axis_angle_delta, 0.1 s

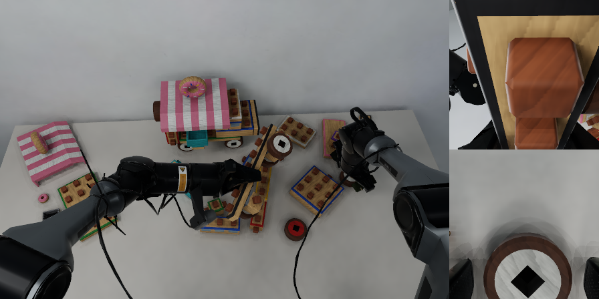R 416 -334 20, 8 -25 -96, -94 -34 1, 71. L 325 -52 198, 10 -95 -31, 18 32 -93, 31. Camera 14 15 800, 54 -3 -84, -5 -100 0

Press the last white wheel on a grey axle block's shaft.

right position: 0.1 -0.1 -0.1; rotation: -0.13 -0.97 -0.19 0.2; gripper: 6.8
left position: -0.1 0.0 0.2; rotation: -0.03 -0.88 -0.47 0.4; gripper: 0.0
